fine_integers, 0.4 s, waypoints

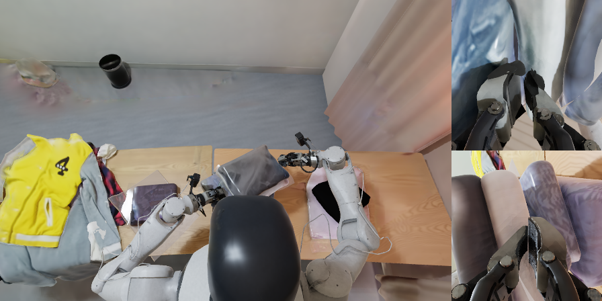R 508 -220 216, 21 87 -44, -10 -43 -90, 0. L 355 50 217, 43 -79 -43, 21 -38 90, 0. Camera 77 26 1247, 42 1 -91, -1 -100 -1
50784,-21971,21568,-20176,2356,-1469,0,35524,5044,21663,19683,5034,3187,0

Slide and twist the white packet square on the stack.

49695,-20130,21422,-20143,2343,-1465,0,36234,3415,21742,19612,5073,3180,0
